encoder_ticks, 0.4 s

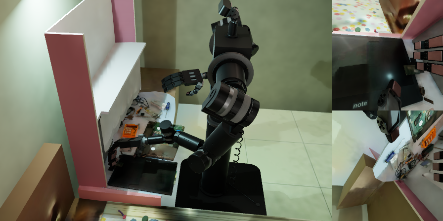R joints 68 -47 -121 -106 -136 31 130, 274 -423 177, 31 67 -67, 94 -34 9, 117, tips -36 86 166, 67 209 226, 63 236 201, 63 256 169. L joints 64 97 123 60 65 -34 129, 532 206 53, 35 -51 -78, -69 -71 15, 88, tips -29 -95 161, 7 -186 190, -4 -213 169, -4 -230 138. Camera 117 1550 1361, 12 -82 -56, -99 -14 0
2822,1518,666,845,502,2396,3524,117,-36,86,166,67,209,226,63,236,201,63,256,169,2772,3154,3443,2726,2787,1661,3520,88,-29,-95,161,7,-186,190,-4,-213,169,-4,-230,138

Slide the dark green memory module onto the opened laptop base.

2822,1518,666,845,502,2396,3524,117,-35,86,165,67,209,226,63,236,201,63,256,169,2777,3163,3447,2726,2805,1638,3505,88,-29,-94,161,8,-186,190,-3,-213,169,-3,-230,138
